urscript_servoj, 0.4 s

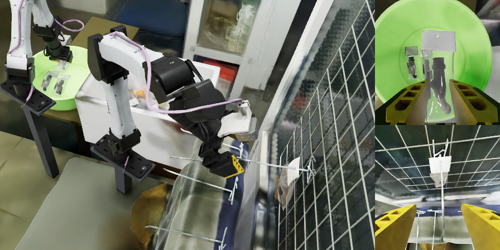R joints -105 77 91 -54 -29 -20, -17 -585 695, 29 -78 -56, -94 -33 -3, 80. L joints 30 127 46 10 4 2, 315 392 212, 32 10 -94, 44 -90 6, 34. Camera -490 -666 1300, 59 28 -76, 54 -83 12
servoj([-1.8349, 1.3482, 1.5940, -0.9373, -0.5057, -0.3476]) # right
rq_move(38) # right
servoj([0.5254, 2.2137, 0.8094, 0.1712, 0.0744, 0.0427]) # left
rq_move(163) # left

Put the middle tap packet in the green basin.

servoj([-1.7425, 1.5150, 1.7586, -0.9103, -0.4026, -0.2879]) # right
rq_move(40) # right
servoj([0.4968, 2.4923, 0.8625, 0.4398, 0.0636, 0.0161]) # left
rq_move(178) # left
